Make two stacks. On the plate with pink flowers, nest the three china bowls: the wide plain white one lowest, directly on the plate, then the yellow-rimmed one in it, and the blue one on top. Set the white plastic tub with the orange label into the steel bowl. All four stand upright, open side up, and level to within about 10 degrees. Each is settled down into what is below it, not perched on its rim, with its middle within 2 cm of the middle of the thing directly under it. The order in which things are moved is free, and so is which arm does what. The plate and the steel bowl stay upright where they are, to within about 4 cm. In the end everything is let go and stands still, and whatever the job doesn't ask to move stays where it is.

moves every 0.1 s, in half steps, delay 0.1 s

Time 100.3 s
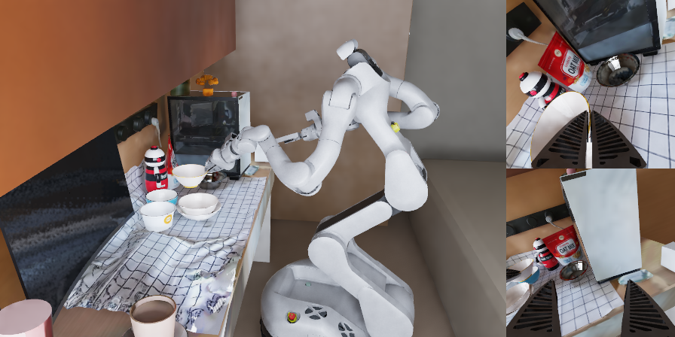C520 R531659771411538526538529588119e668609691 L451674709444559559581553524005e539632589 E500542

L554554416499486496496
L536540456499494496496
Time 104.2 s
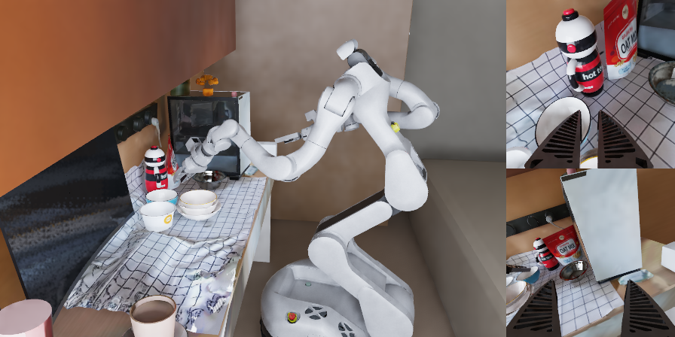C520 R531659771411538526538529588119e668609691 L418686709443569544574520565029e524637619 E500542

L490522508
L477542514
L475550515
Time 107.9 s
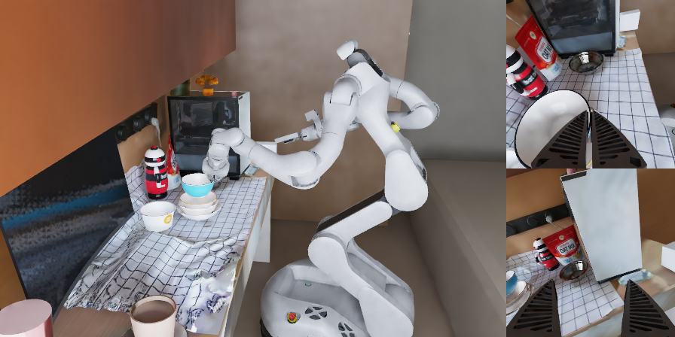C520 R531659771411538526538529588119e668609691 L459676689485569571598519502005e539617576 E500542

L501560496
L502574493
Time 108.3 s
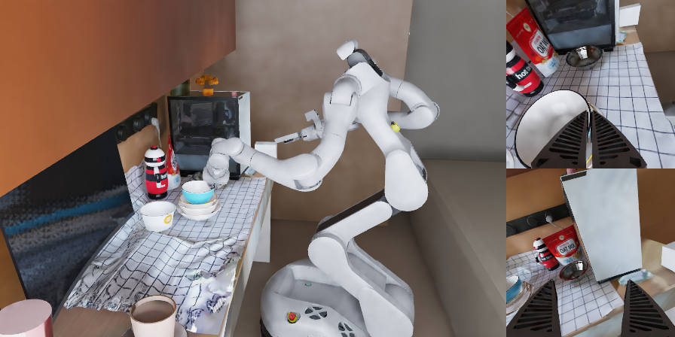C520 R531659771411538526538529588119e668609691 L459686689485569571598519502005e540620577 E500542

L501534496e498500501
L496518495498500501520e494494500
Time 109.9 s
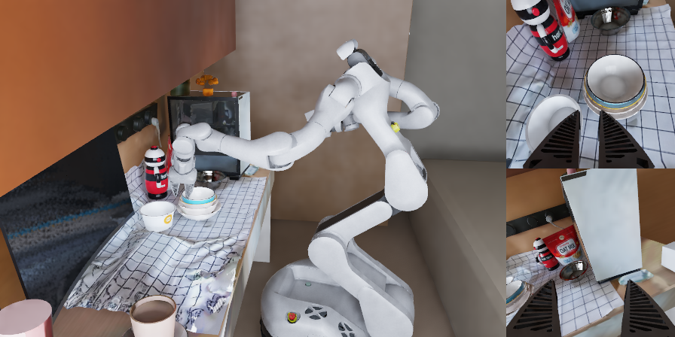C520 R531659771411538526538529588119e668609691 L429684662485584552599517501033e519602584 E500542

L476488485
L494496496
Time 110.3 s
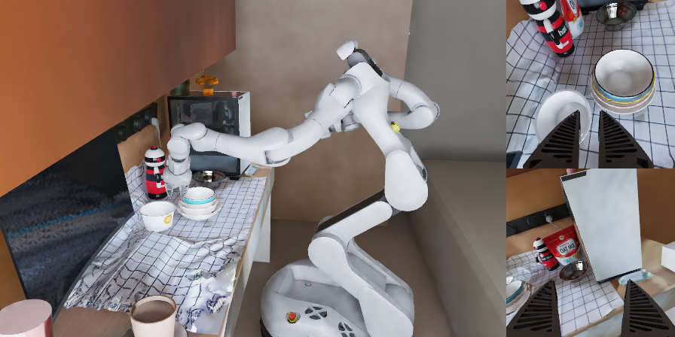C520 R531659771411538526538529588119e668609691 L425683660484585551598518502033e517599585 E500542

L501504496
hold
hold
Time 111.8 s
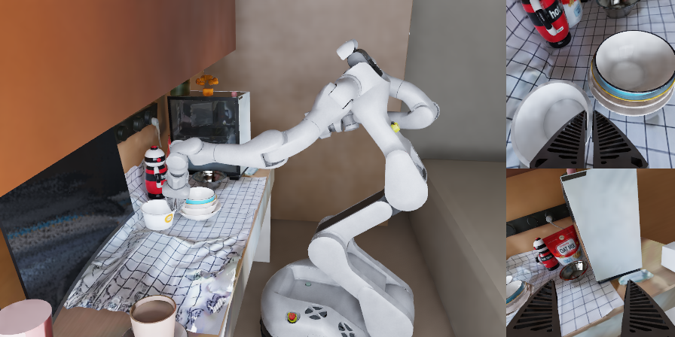C520 R531659771411538526538529588119e668609691 L423699662484585550598518502010e513603591 E500542

L498498501500500500491
L500468506
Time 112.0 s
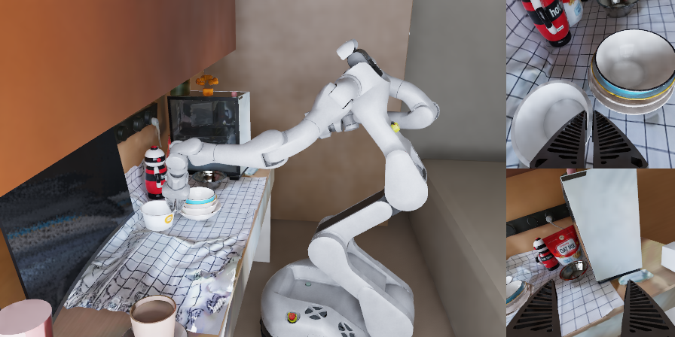C520 R531659771411538526538529588119e668609691 L423699662484585550598517502010e513603591 E500542

L503438509
L508400523
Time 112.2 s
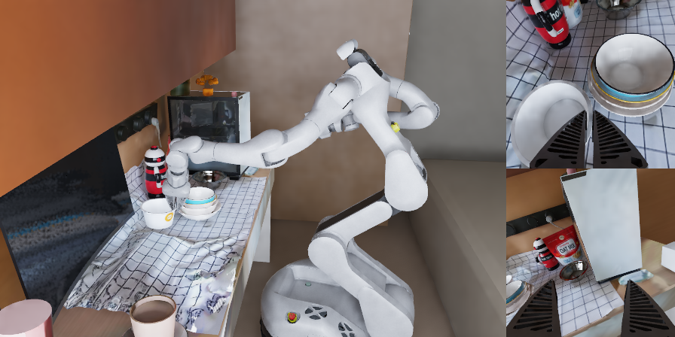C520 R531659771411538526538529588119e668609691 L423695663484585550598517502010e514602590 E500542

L514380535500502500491
L522384558500504500491e489448493
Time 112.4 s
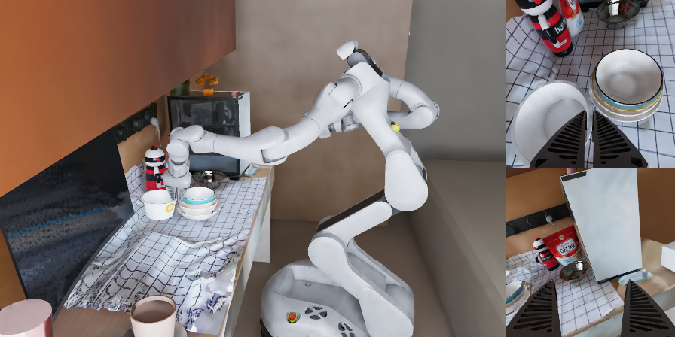C520 R531659771411538526538529588119e668609691 L424685666485585550599517501010e514598588 E500542

L528394577501504502491e482450504
L528416596501504504491
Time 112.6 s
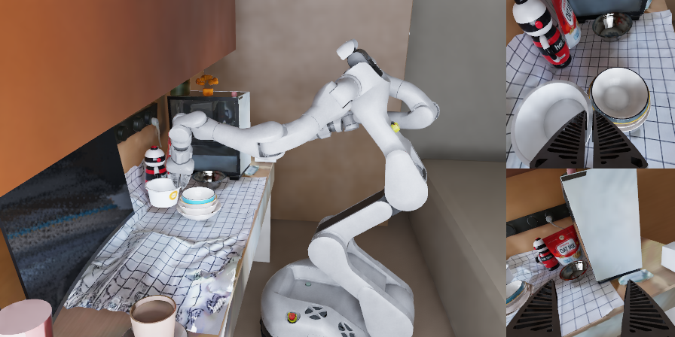C520 R531659771411538526538529588119e668609691 L428675673486586550599516499010e513594588 E500542

L537442612501506502491
L546472624500506500491
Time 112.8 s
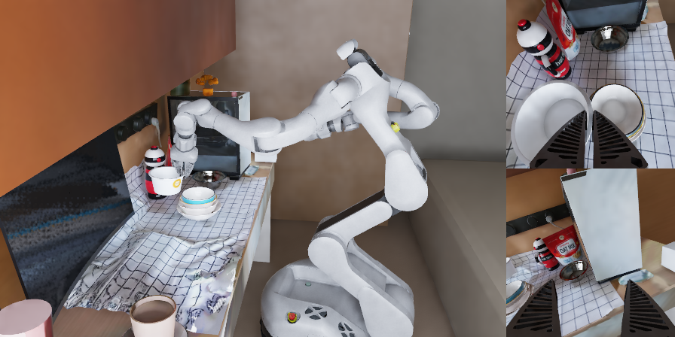C520 R531659771411538526538529588119e668609691 L431668682486585550598517498010e511592590 E500542

L547482628502506499491
L549490629503506501491e465496558
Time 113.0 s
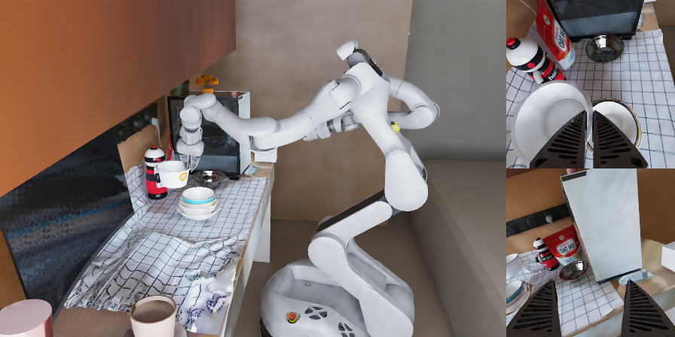C520 R531659771411538526538529588119e668609691 L436666695487586550598517496010e507593595 E500542

L550492631501506502491e465492566
L545484628501506502491
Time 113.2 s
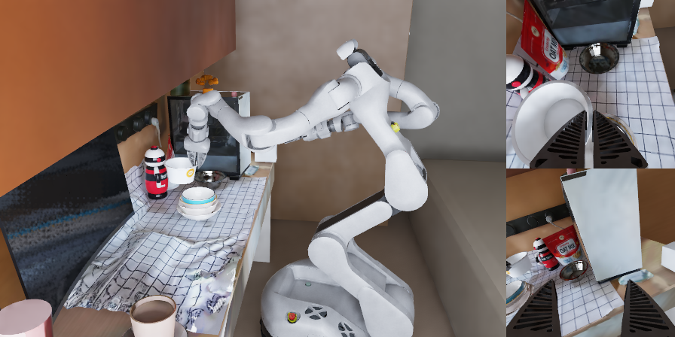C520 R531659771411538526538529588119e668609691 L441666707488586550598517494010e504593601 E500542

L548488632503508501491
L549492629502508499491
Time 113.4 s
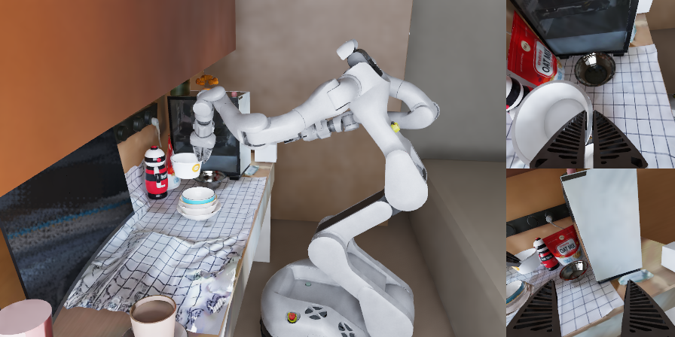C520 R531659771411538526538529588119e668609691 L446665720489585551598517492010e501593609 E500542

L549494629500506500491
L547500630501506502491
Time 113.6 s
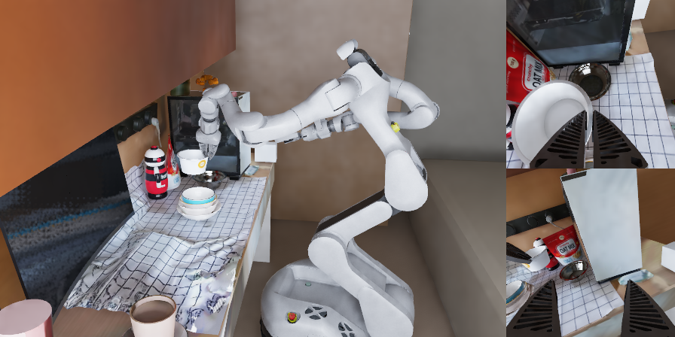C520 R531659771411538526538529588119e668609691 L451666733491585551598517489010e498594618 E500542

L549510629
L547540617502504499491
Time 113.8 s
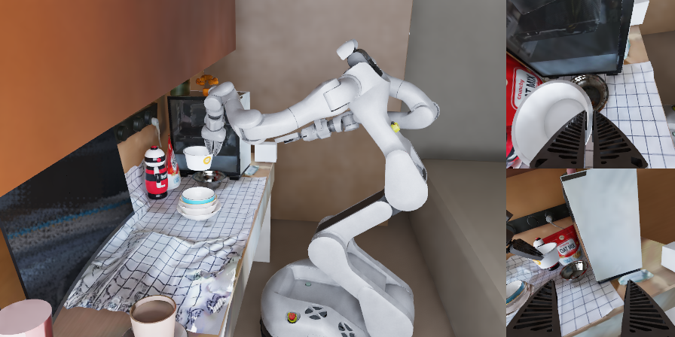C520 R531659771411538526538529588119e668609691 L456666745491585551598518488010e497595628 E500542

L547564609501506497491
L536578577
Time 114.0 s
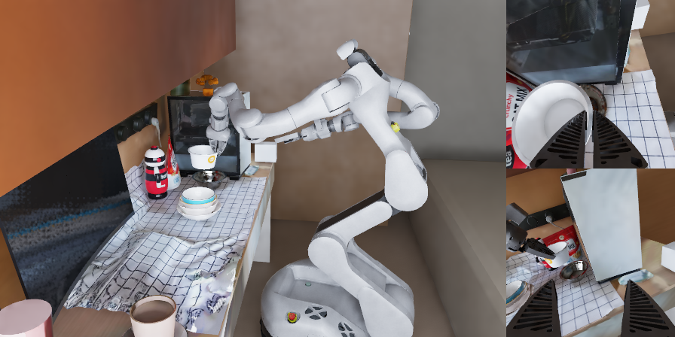C520 R531659771411538526538529588119e668609691 L460671756491585552597518487010e498597638 E500542

L525576551
L514548523
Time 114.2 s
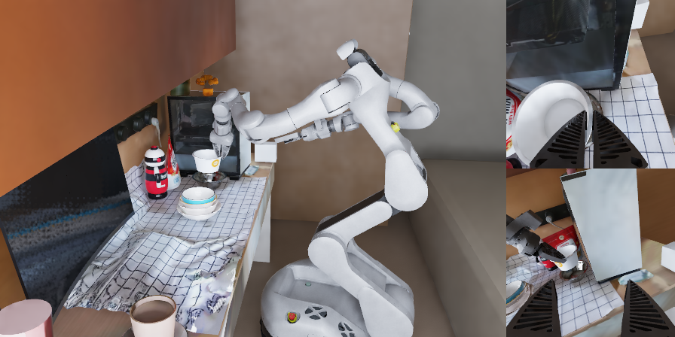C520 R531659771411538526538529588119e668609691 L462678764493585552597518485010e499600644 E500542

L509518508
hold
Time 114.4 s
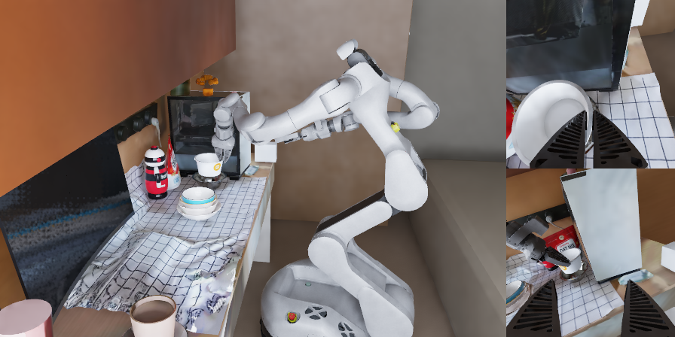C520 R531659771411538526538529588119e668609691 L464682765493585552597517485010e500602646 E500542

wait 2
L496526499
L495552497499500498491
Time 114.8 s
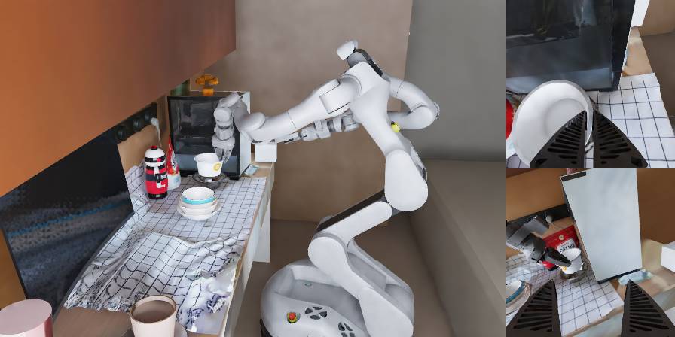C520 R531659771411538526538529588119e668609691 L464683765493585552597517485010e500602646 E500542

L499560498
L502552499
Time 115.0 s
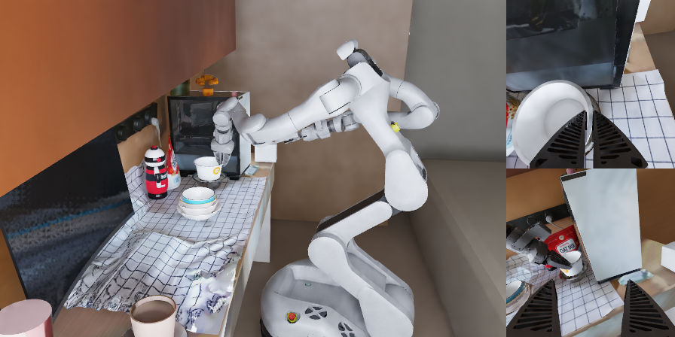C520 R531659771411538526538529588119e668609691 L463688765494585552597517485010e501604647 E500542

L504536499
L504526499
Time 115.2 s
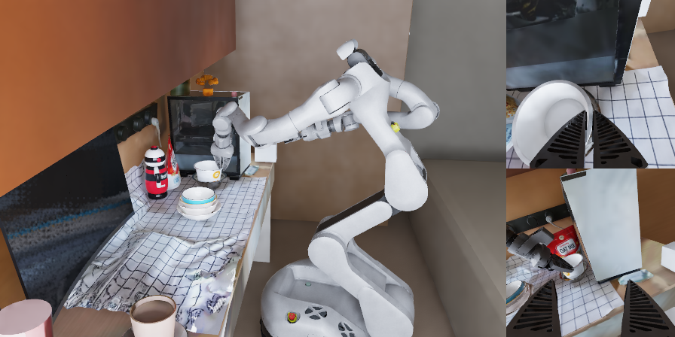C520 R531659771411538526538529588119e668609691 L463693765494585552598516485010e502606647 E500542

L498512501497500499515
L494504502497500499515
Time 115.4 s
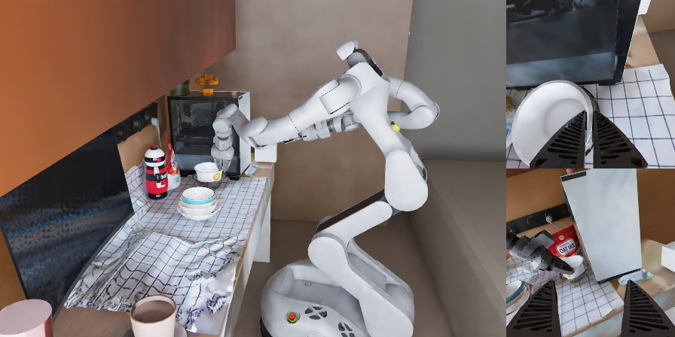C520 R531659771411538526538529588119e668609691 L463695765494585552598516485011e502606648 E500542

L492488503500502500513
L494480502
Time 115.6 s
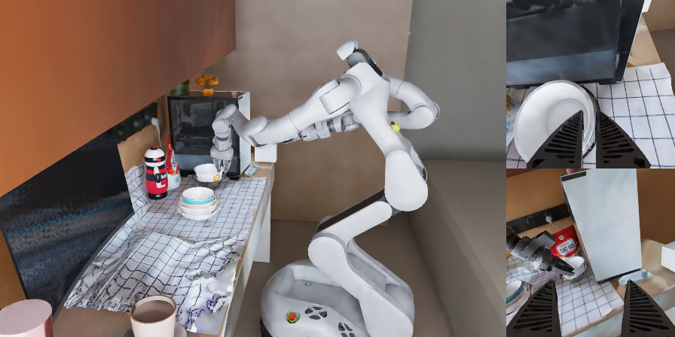C520 R531659771411538526538529588119e668609691 L463695765494586551598515485023e502606649 E500542

L499458498
L508438497
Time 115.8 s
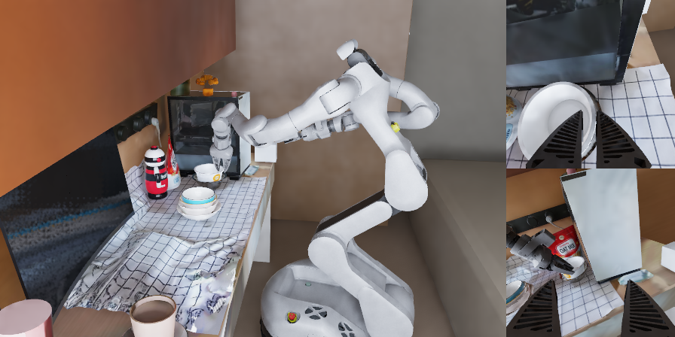C520 R531659771411538526538529588119e668609691 L462693765495586551597516484024e502605648 E500542

L520418485500500500540
L535408473500500500540
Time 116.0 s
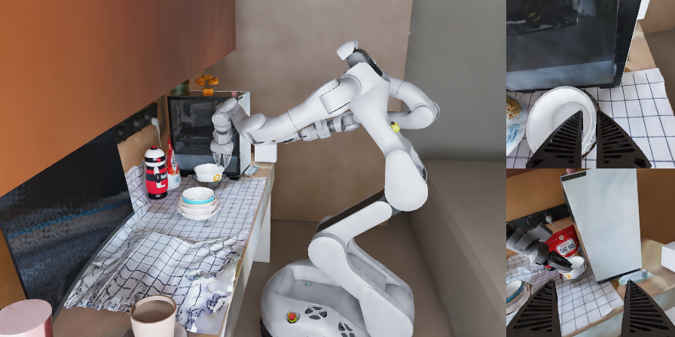C520 R531659771411538526538529588119e668609691 L464686765494586551597516484033e501603647 E500542

L532422470500498500528
L527438474499498498510
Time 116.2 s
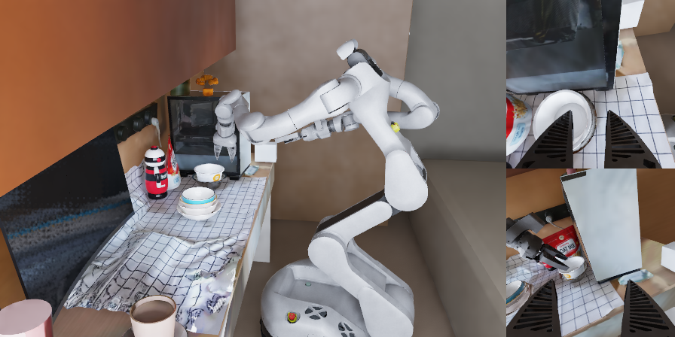C520 R531659771411538526538529588119e668609691 L467677762494586551597516484063e499601643 E500542

L516468484499500498505
L504488494
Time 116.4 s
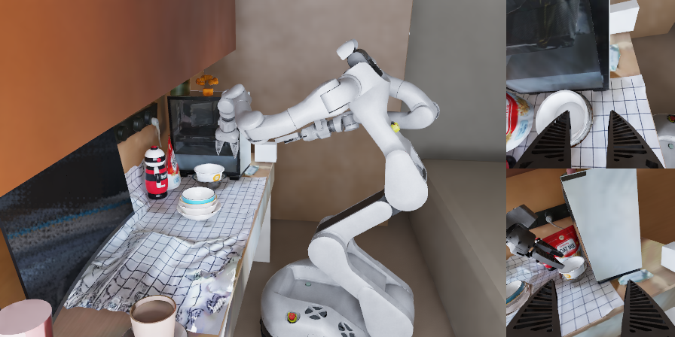C520 R531659771411538526538529588119e668609691 L469672760494586551597516485069e499599641 E500542

L503498497
L504498499
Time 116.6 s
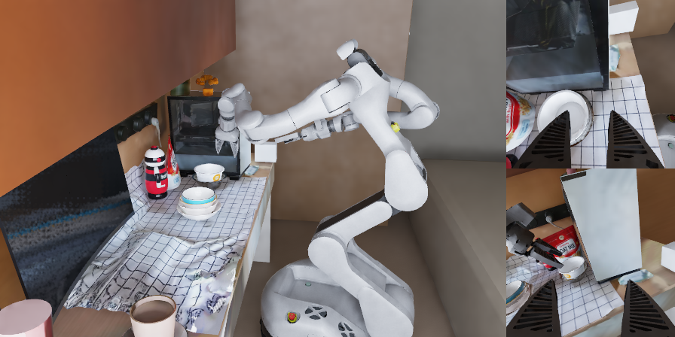C520 R531659771411538526538529588119e668609691 L469671760494586551597516484070e498599641 E500542

L504498499
hold
hold
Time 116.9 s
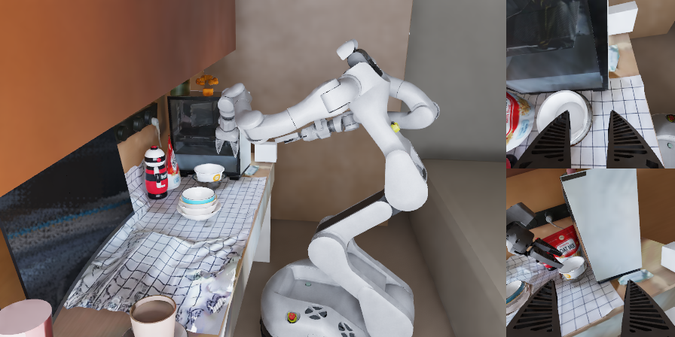C520 R531659771411538526538529588119e668609691 L469671760494586551597516484070e498599640 E500542

hold
hold
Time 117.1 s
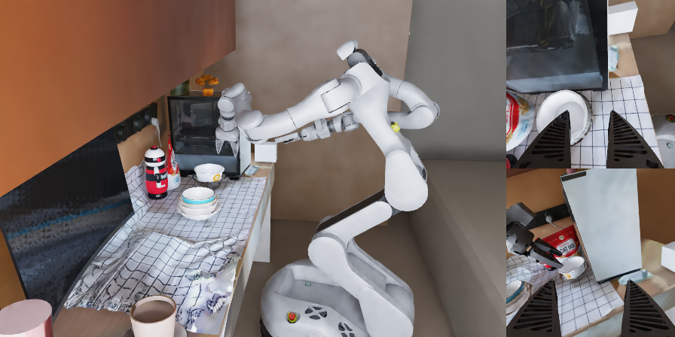C520 R531659771411538526538529588119e668609691 L470671760494586551597516484070e498599640 E500542

hold
hold
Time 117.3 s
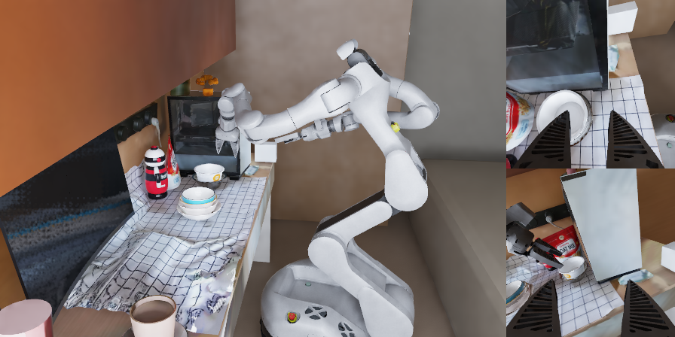C520 R531659771411538526538529588119e668609691 L470671760494586551598516484070e498599640 E500542

hold
hold
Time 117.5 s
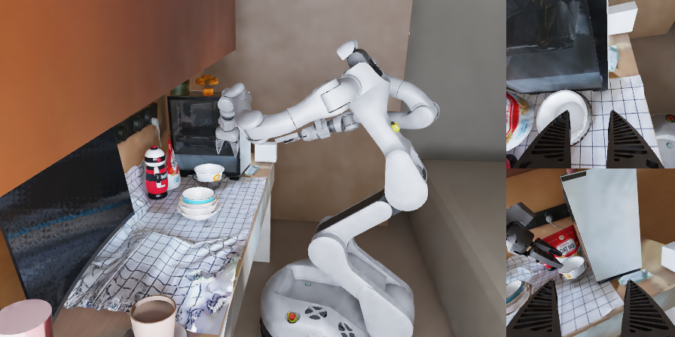C520 R531659771411538526538529588119e668609691 L470671760494586551598516484070e498599640 E500542

hold
hold
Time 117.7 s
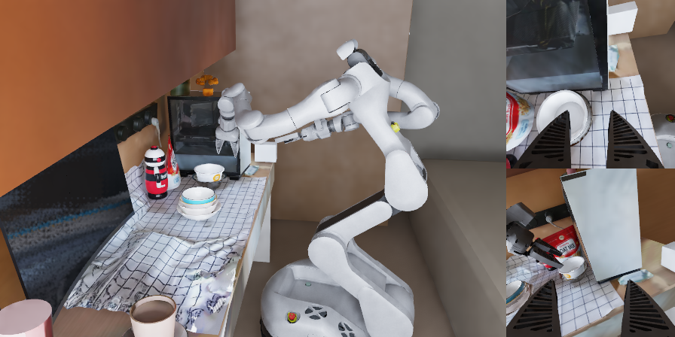C520 R531659771411538526538529588119e668609691 L470671760494586551598516484070e498599640 E500542

hold
hold
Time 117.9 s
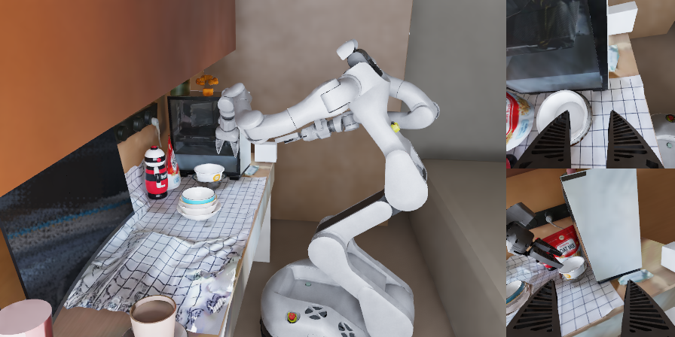C520 R531659771411538526538529588119e668609691 L470671760494586551598516484070e498599640 E500542

done
